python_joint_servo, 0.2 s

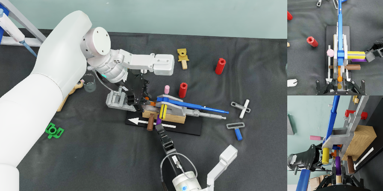R joints 17 24 -67 -89 116 -32 8, 480 27 79, 89 45 -8, -1 -16 -99, 11. L joints -87 15 122 -36 -61 1 -67, 557 72 102, -5 -50 -86, -100 8 0, 11. Camera 141 45 955, 45 4 -89, 8 -100 0
right.servo_j([0.295, 0.427, -1.162, -1.555, 2.026, -0.550, 0.133])
right.gripper.move(0.011)
left.servo_j([-1.512, 0.259, 2.128, -0.627, -1.063, 0.010, -1.177])
left.gripper.move(0.011)

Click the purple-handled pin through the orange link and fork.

right.servo_j([0.300, 0.435, -1.158, -1.557, 2.034, -0.534, 0.128])
right.gripper.move(0.000)
left.servo_j([-1.506, 0.255, 2.125, -0.613, -1.064, -0.005, -1.186])
left.gripper.move(0.000)
